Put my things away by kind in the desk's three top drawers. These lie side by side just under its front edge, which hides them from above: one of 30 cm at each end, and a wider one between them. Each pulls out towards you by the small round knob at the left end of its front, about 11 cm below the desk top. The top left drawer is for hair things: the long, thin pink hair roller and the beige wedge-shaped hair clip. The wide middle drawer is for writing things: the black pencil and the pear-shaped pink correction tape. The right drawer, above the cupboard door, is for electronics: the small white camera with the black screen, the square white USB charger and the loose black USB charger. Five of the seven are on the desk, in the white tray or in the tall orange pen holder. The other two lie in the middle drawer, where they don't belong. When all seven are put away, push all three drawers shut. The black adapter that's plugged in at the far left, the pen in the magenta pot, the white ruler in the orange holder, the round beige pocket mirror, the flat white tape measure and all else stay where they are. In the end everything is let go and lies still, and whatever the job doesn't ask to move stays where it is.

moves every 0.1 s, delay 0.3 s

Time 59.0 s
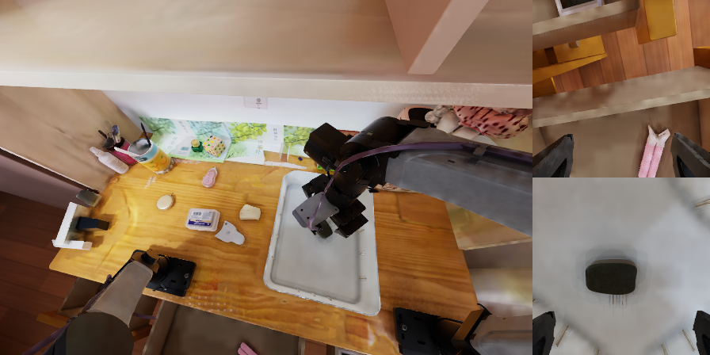C561 R530615283486598489446502584089 L506645195520598498461506408064

R494495503502498505500 L459526498496510500500
R493497504501499504500 L477519499497507500500
R494502502499499503500 L486514502499504500500
R494501502 L494506501
R495501501 L497499500
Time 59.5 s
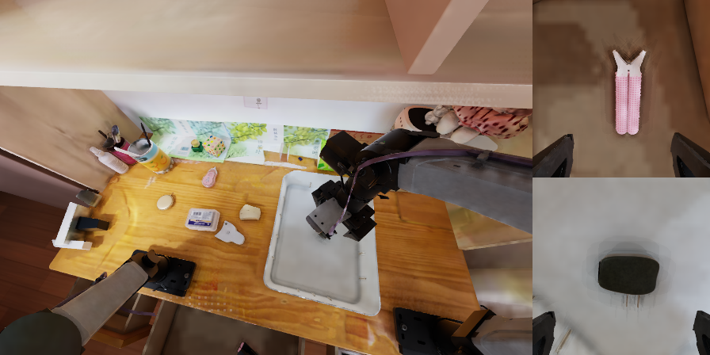C561 R534620282482597486442501582089 L479658198512599494448501415064

R495501501 L499495499
R495501501 L498495500
R495501501 L498495501
R496501501 L497495501
R496501501 L497495501
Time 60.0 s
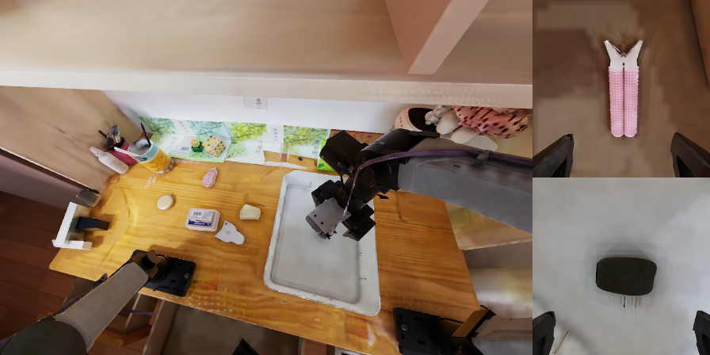C561 R534620282482597486442501581089 L477661198511599493447500415064

R497501502 L497495501
R497500502 L497495502
R498500502 L497495502
R498500502 L497495502
R498500502 L497495502
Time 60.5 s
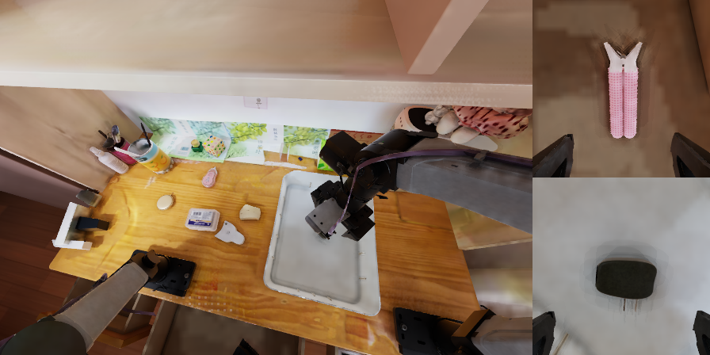C561 R533620282481597485442501581089 L477661198511599493447500415064

R498500502 L497495502
R498500502 L498495501
R498500502 L500494499
R498499503 L502493498
R498499503 L502493498
R498498502 L502493498
R499498502 L502493498
R499498502 L502493498
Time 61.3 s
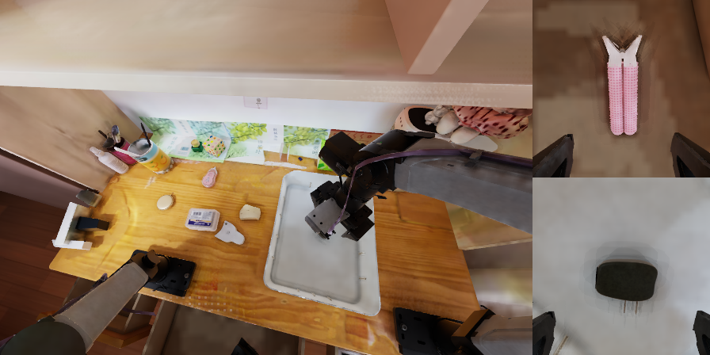C561 R533621281481597484442502581089 L476662198511599494446500416064

R495503506502504501500 L507498494497500497500
R491508509504508502500 L511504490496500496500
R490519508504510503500 L515518486496499495500
R492530503503511502500 L518531484496498496500
R495535497501508501500 L513540488498498498500
R495535496500505500500 L509540493
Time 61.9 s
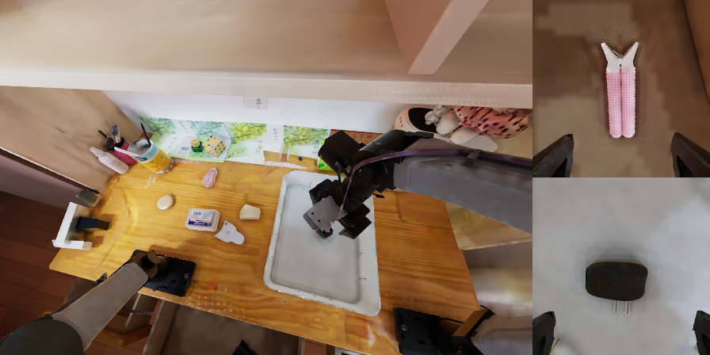C561 R532622284478597487444498583089 L477661197513599491445500416064

R494527497 L506530496499499499500
R495522496500501500500 L506523496499499499500
R497516495499500499500 L505518497500498500500
R498513493 L504516498
R499509493 L503513499
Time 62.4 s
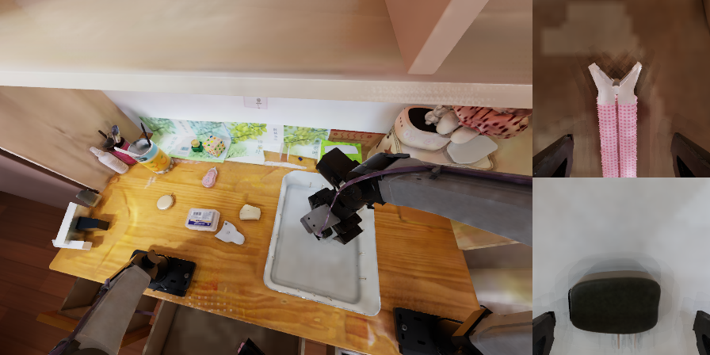C561 R532634283478597488450499587089 L479673195513599491445500416064

R499505493 L502511500
R500504494499501499460 L502509500500498501460
R500504494499501499460 L502509500500499501460
R500504494498501498460 L497512505502499502460
R500503494498501498460 L493515510503498503473
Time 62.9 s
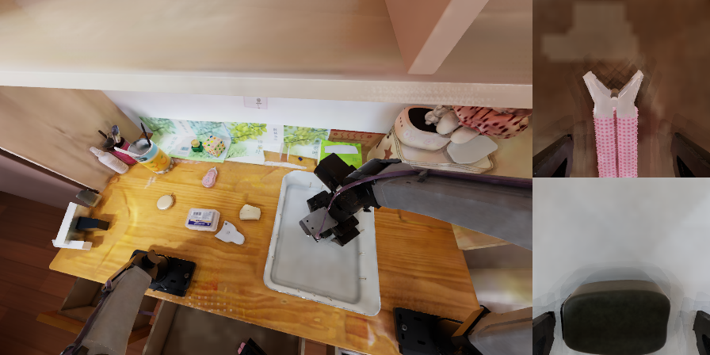C561 R531637282478597488450499586080 L479675194514599491445500416055

R500503494498501498460 L493515510503498503474
R500503494499501498460 L493514509503498503474
R500503494 L493514509503498503474
R500503494 L493514509503498503490
R500503494 L493514509503499503490
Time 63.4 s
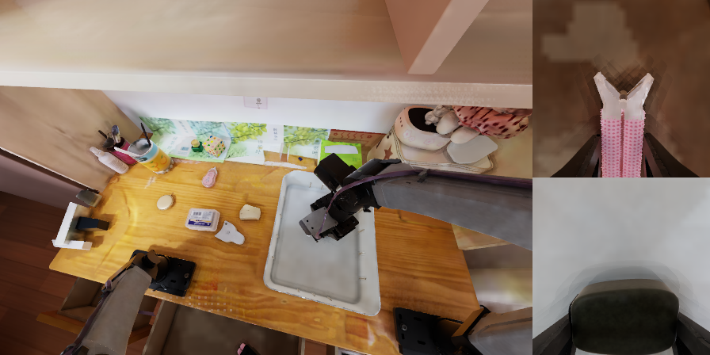C561 R531637282478597488450499587058 L480675194514599490445500416027

R500503494 L493514509503498503490
R501503494 L493514509503499503490
R501503494 L493514509503499503490
R503503496 L493514509503499503490
R504503496 L493514509503499503490
R504503496 L493514509503498503490
R504503496 L493514509503499503490
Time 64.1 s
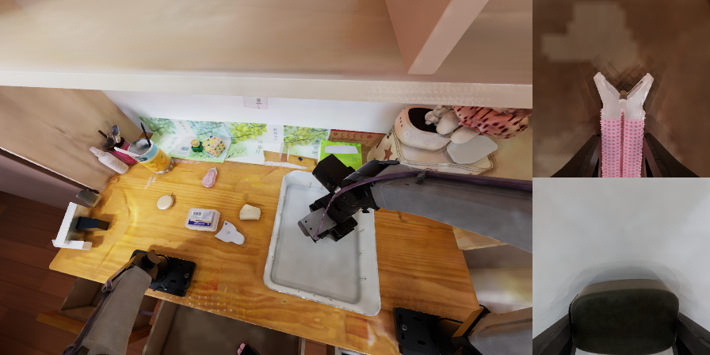C561 R530637282478597488451499587058 L480675194514599490445500416027

R504503496 L493514509503499503490
R504503496 L493514509503499503516
R504503496 L493514509503498503516
R504503496 L493514509503498503515
R504503496 L496506505
R504503496 L500500500500500500500
R504503496
R504503497
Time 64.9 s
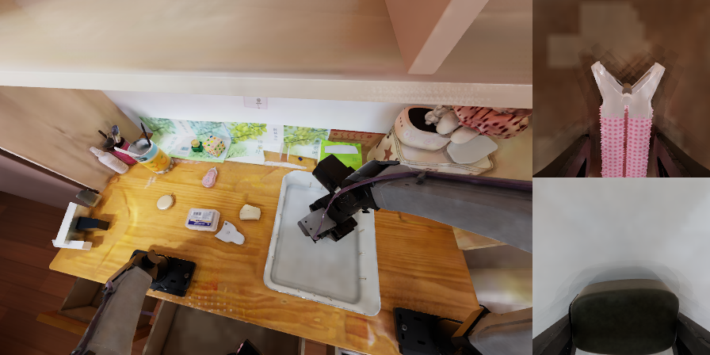C561 R530637282477597489451499587058 L478678196512599492445500416041

R504503496
R504503496 L500500500500500500460
R504503496 L500500500500500500460
R504503496 L500500500500500500474
R504503496 L500500500500500500474
R504503497 L500500500500500500474
R504503496
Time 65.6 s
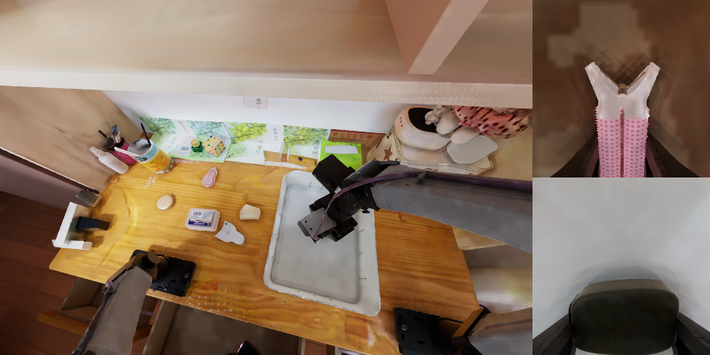C561 R530637282477597489451499587058 L478678196512599492445500416027

R504503496
R504503496
R504503496
R504503496
R504503496
R504503496
R504503496
R504503496
R504503496
R504503496
R504503496
R504503497
R504503496 L499487501
R504503496 L498474502501500501490
R504503496 L500468500500500500490
R504503497 L506463495498500498490
R504503496 L508472493497500497490
R504503496 L505483496
R504503496 L501495499
R504503496 L500501500500500500490
R504503496
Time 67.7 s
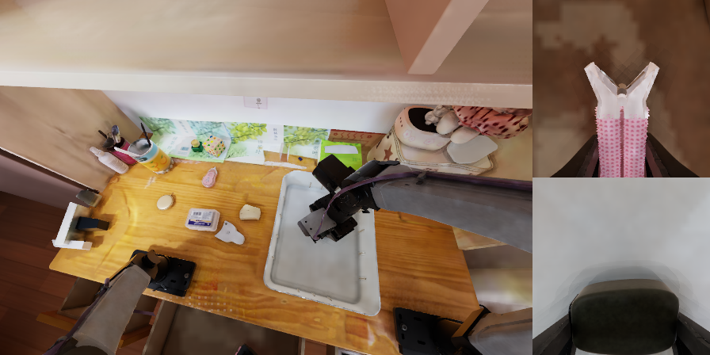C561 R530637282477597489451499587058 L478671196512599492445500416027

R504503496 L502499498
R504503497 L502499499
R504503496 L502499498
R504503496 L502499498
R504503496 L502499498
R504503496 L503499498
R504503496 L502499498
R504503496 L502499498
R504503496 L502499498
R504503497 L502499498
R504503496 L502499498
R504503496 L502499498
R504503496 L502500499
R504503496 L501500500
R504503496 L500500500
R504503496
R504503496
R504503496
R504503496
R504503496
R504503497
R504503496
R504503496
R504503496
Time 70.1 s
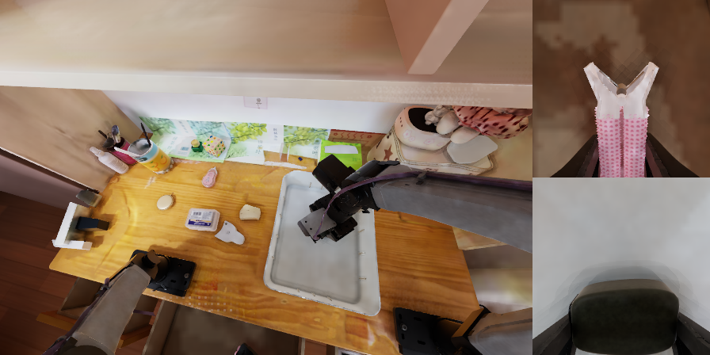C561 R530637282477597489451499587058 L477671196511599493445500416027

R504503497
R504503496
R504503497
R504503496
R504503496
R507489494498499498490 L491490505501500505490
R511476491497498497490 L482480510502499510490
R518458485497495494490 L470460518500498518490
R522441483499491492490 L461443523498497523490
R522427471505478490490 L456427531492495527490
R524424454508467487490 L450419538488494531490
R529436432507457485490 L447420547484489531490
R534448422506452485490 L446423551482486530490
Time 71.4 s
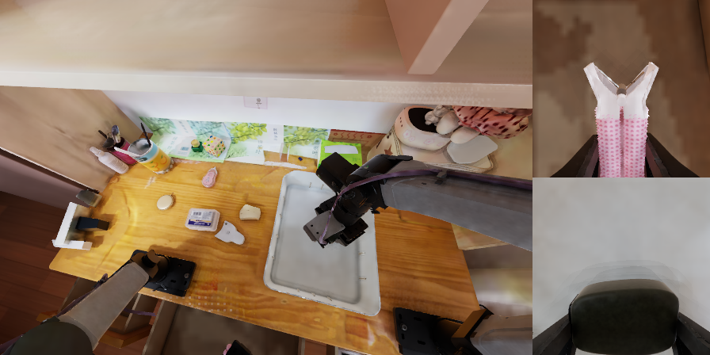C561 R535629276485597484447506585058 L470660201498600491448492415027

R537462419504449487490 L448433558485474527490
R538471418503448488490 L450441561489465526490
R536483421500448490490 L457455559496456526490
R534492425499449492490 L464466554501451527490
R534504430496452493490 L471475546504450528490
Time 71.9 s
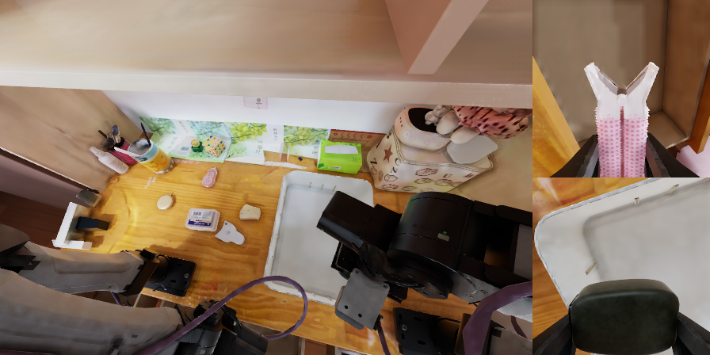C561 R541608248504599491410508542058 L459632221478592468478463410027

R532510434495454494490 L476479542505448529490
R528516436492456497490 L479482539505448529490
R524519435489458500490 L483483539506447528490
R525522435486459502490 L483484538505447528490
R525523434483458504490 L481486537503447529490
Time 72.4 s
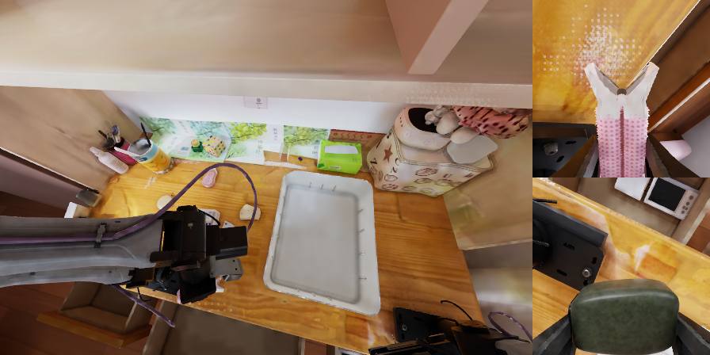C561 R553610216520598498406518472058 L451623244481587454549468419027

R531526434480457506490 L477488535501446528490
R534529433476456507490 L475489534500446526490
R534536443477459506490 L472488533499446523490
R532540451478464505490 L470488533498446521490
R519539467483476503490 L465488531498446518490
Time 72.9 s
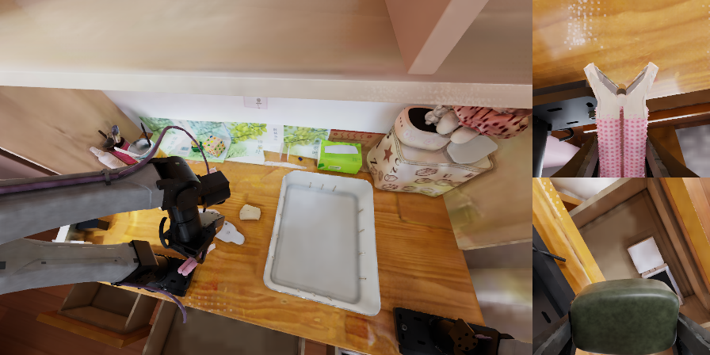C561 R569622193524597500443514419058 L445620261493586449596492474027

R508536478487487502490 L461489530499446515490
R498531484490495502490 L456489525499446513490
R495527487491497502490 L454489521500447511490
R495524489492498502490 L451490514500448510490
R495521490493499502490 L449491510500449509490
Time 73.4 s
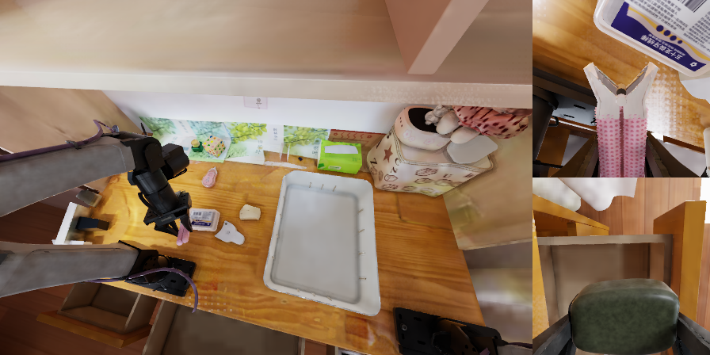C561 R582640185524597497479503402058 L433618276516587453587510548027

R495519490493499502490 L447493502499450510490
R495519490493499502490 L445495496499451510490
R495518490493499501490 L445497488499454510490
R495518490493500501490 L444498481499456510490
R495516489493500501490 L446500472500462510490
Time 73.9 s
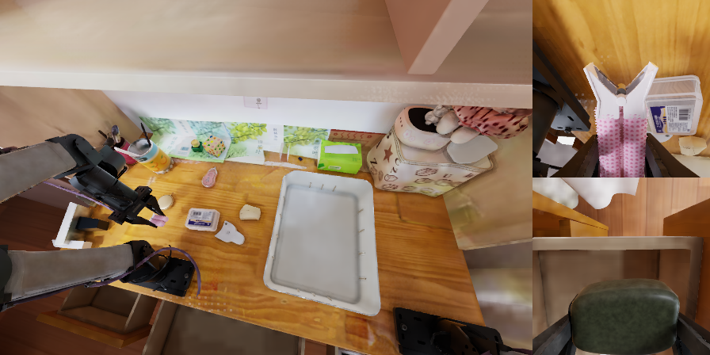C561 R583651187524597497480502402058 L414618282535590475529515594027

R496516489493500501490 L448502465501467510490
R497515488493500501490 L450504456504480512490
R498515488493500501490 L453507450506492513490
R499514488493500501490 L458509443507508516490
R499514488493501501490 L462511438506521518490
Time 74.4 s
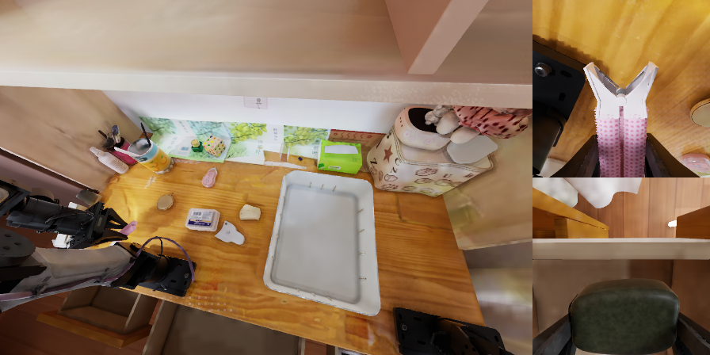C561 R584659189524597497480502402058 L392619273533594499467512594027

R499514488494500501490 L466511438504531520490
R499514488494500501490 L468510439502537522490
R499514490495500500490 L469511441498542523490
R498514492495501500490 L469513442495544523490
R498514493496501500490 L470518442491543523490
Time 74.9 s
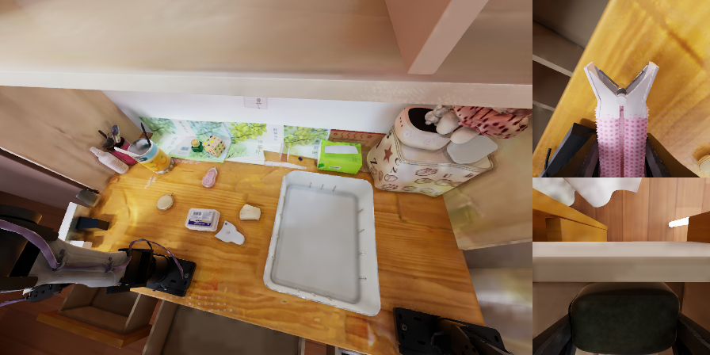C561 R585666190523597496481500402058 L375623251513599509466496594027

R498514493497501500490 L470521442489541523490
R497512490497501500490 L476527455489530518490
R496510487496501500490 L480531468491521515490
R495509485496501500490 L486534485495512510490
R494509483496501500490 L490535494498505507490
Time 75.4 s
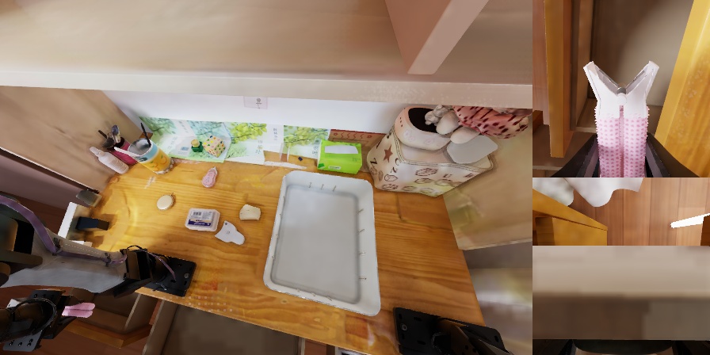C561 R585672190523597496481500402058 L367631228490599503506497600027

R495507485496501500490 L491530498499501505490
R497506489497500500490 L490526500499500505490
R498503492 L489523501499500505490
R498502492 L490522501499500505490
R498501497499501500490 L491522502499499505490
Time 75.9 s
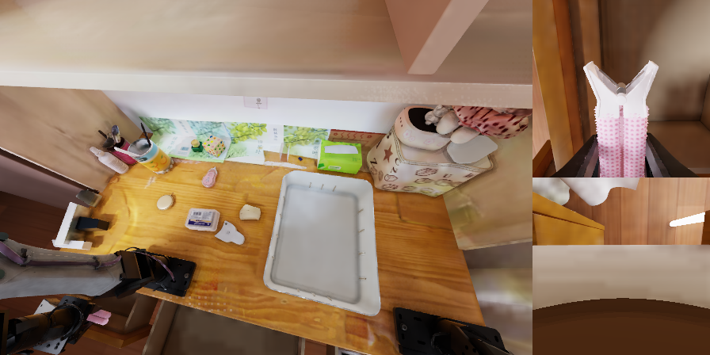C561 R585676188523597495480499402058 L367646225487599502518501598027

R500500502501501500490 L491522503499499505490
L491522503499499505490
L491521503499499504490
L491521502499499504490
R498501499 L491520502499499505490
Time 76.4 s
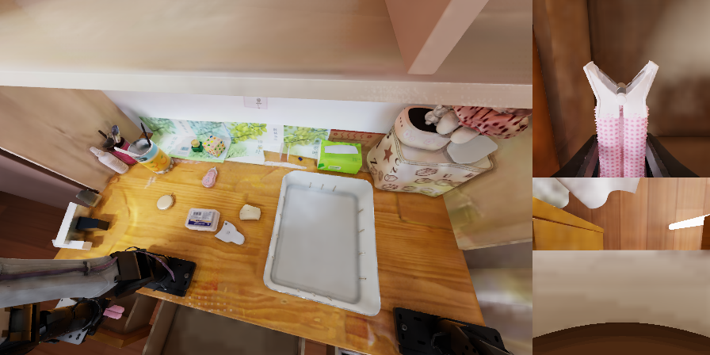C561 R586676188524597494480499402058 L368656227486599502518501598027

L492521502499499505490
L493521502499499504490
R498500498 L493521503500499504490
R498500498 L493521503500499503490
R498500498 L493518502500499503490
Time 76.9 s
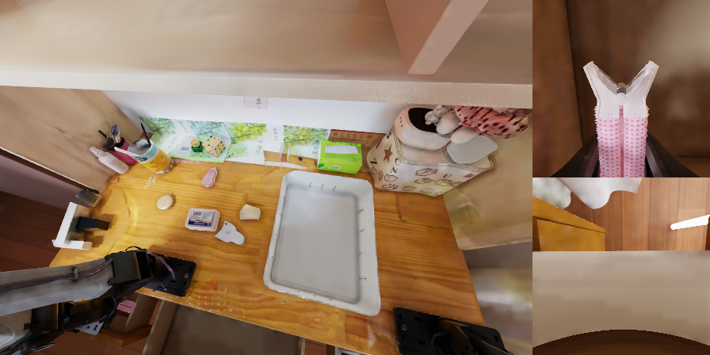C561 R586676189524597495480500402058 L368666229486599502518501598027

R498500498 L492516500
R498500499 L491513497
R499500498 L490512496
R499500498 L490510495500500502490
L492508496501500502490
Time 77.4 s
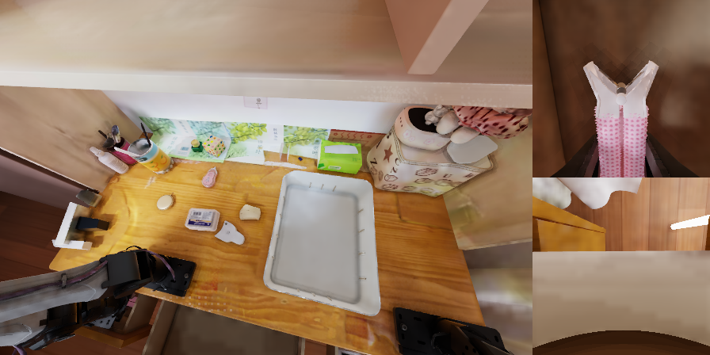C561 R586676189525597495480500402058 L368674230485599502518501598027

R498500498 L494505497
R498500498 L495503499
R498500499 L500501501501500500490
R498500498 L504501504502500499490
R499500499 L504501504
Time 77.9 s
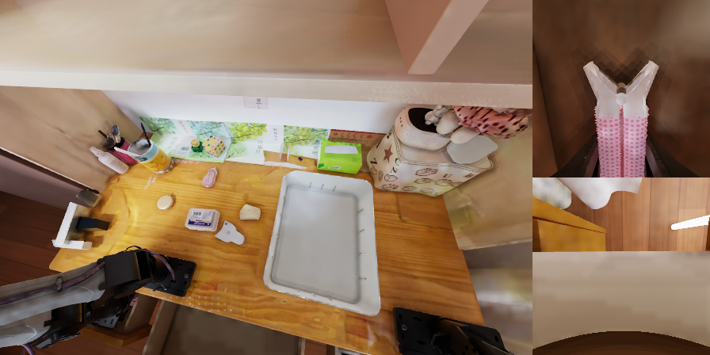C561 R586676189525597495480500402058 L368677230486599502518501598027

R499500498 L503501503
R499500498 L501501502
R498500498 L501501502
R498500499 L501501502
R498500498 L501501502
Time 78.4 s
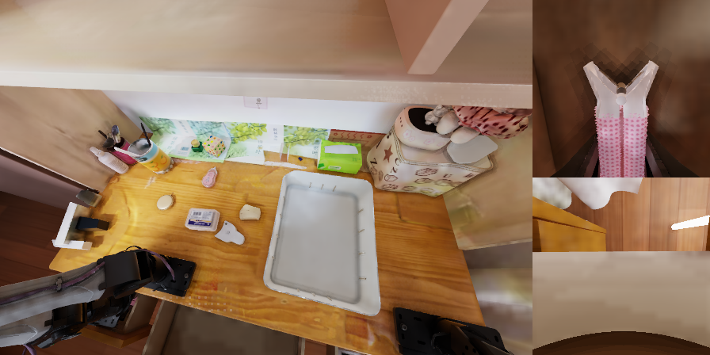C561 R586676189525597495480500402058 L368677230486599502518500598027

R499500498 L501501502
R499500498 L501501502
R498500498 L501501502
R498500498 L501501502
R498500498 L501501502
R498500498 L501501502
R498500498
R499500498
R499500498
R498500498
R498500498 L500500500500500500514
R498500498 L500500500500500500514
R498500498 L500500500500500500513
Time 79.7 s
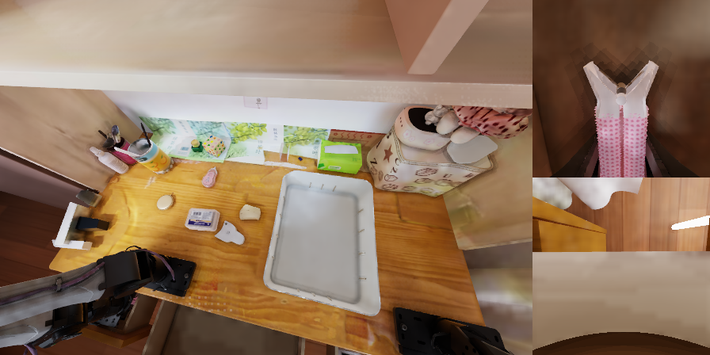C561 R586676189525597496480501402058 L368678230486599503518499598027

R498500498
R498500498
R498500498
R498500498 L502494499500500499500
R499500498 L503489499501501498500
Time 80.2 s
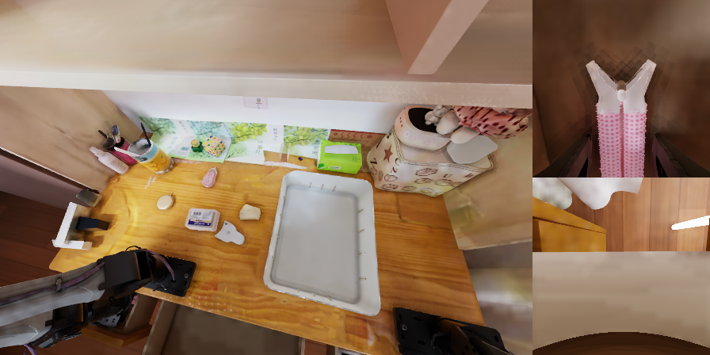C561 R586676189525597496480501402058 L368678230486599504518499598040

R499500498 L503484498
R499500498 L500480496501501499500
R498500498 L501476498501500498500
R498500498 L504473500502500497500
R498500498 L503467501
R498500498 L502462500
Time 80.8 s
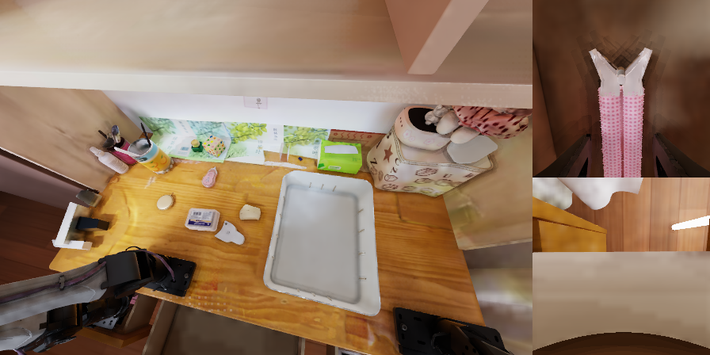C561 R586676189525597496480501402058 L370674230488599505518497598040

R498500498499500501514 L501459500
R499500498499500501509 L502458500
R499496500500500500508 L504458501501500497500
R500493500501500499500 L506458503502500497500
R500489500 L508457503502500497500
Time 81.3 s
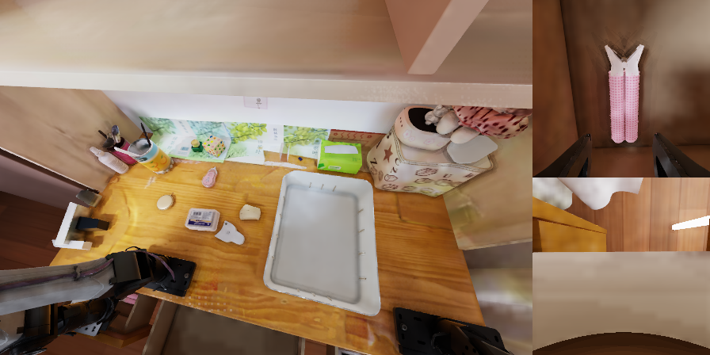C561 R586676189525597496480501402063 L369661229488599505518497598040

R501487499502499499500 L508456503502500497500
R502485500 L510454505500500495500
R503484501502500498500 L512453506499501494500
R504481503503500497500 L515451523494510492500
R505478505504500497500 L518451538489518491500
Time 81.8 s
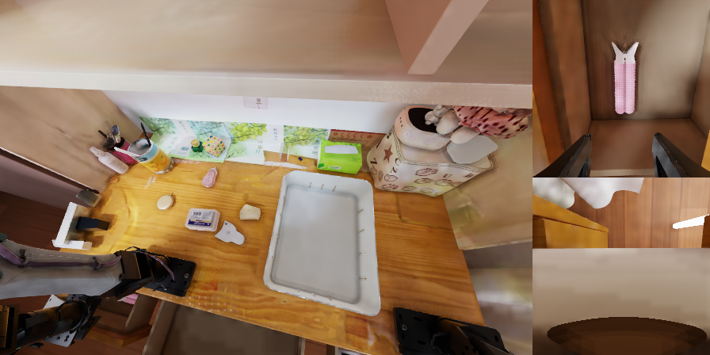C561 R585673189524597497480502402067 L369645228488599505518497598040

R505474504503500497500 L519460553488527494489
R506470505504500497500 L520470555488528498489
R507469508504500496500 L519479553491528503493
R508468511505500496500 L518484552493529506500
R509468513506500496500 L516486551496528511500
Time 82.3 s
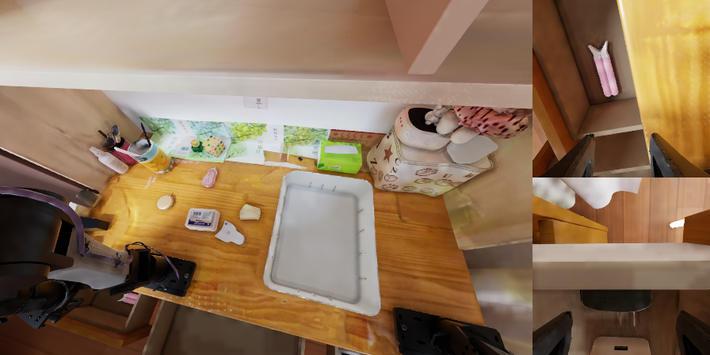C561 R585665187524597497480502402067 L370628242491600499543505590033

R509467513506499496500 L511485551499528515500
R509466512506500496500 L506481555504527521500
R509465512506500496500 L501478559509526525500
R508464513506501496500 L502473564514525528500
R507462513507502497500 L501469568519523530500
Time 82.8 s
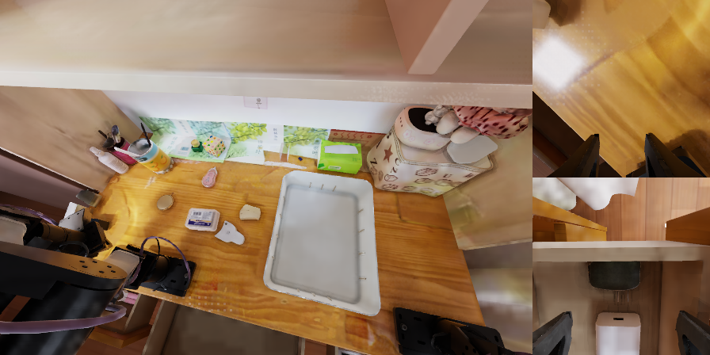C561 R584653187524597496480501402067 L376621268479598503581515557029

R500460511512510499500 L504462574527519531500
R494458509516517501500 L507456578533516532500
R480465503527531505500 L512452578539511528500
R470472500535542508500 L515448577543506524500
R463483497541548511460 L515448569544500518500
